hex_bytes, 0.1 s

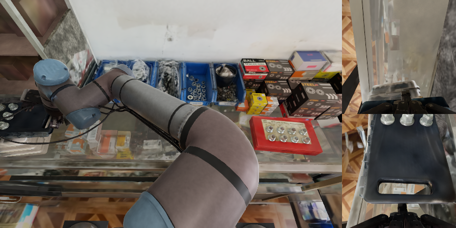R -434 594 343, -42 90 5, -3 -7 100, 0. L -819 595 331, 39 91 10, -4 -9 100, 0. Camera 759, 1 84 54, 100 -1 0

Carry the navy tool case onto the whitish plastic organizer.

8308007698008008008B17D380476C8008008008B1
